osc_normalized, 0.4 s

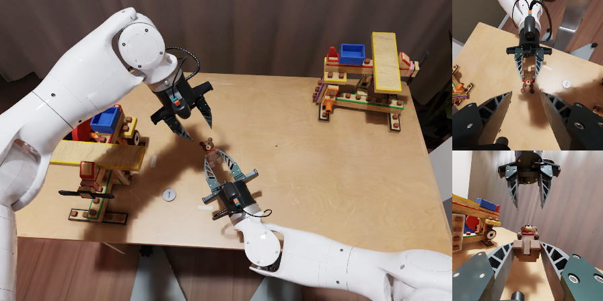R 451 9 139, 85 52 8, 49 -84 22, 35. L 484 43 212, -19 -40 -90, -51 82 -26, 49. Camera 105 -46 829, 47 3 -88, 7 -100 0

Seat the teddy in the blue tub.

[-0.029, -0.055, 0.039, -0.007, -0.066, 0.045, 1.00, -0.003, 0.000, -0.001, 0.000, 0.000, 0.000, -0.23]
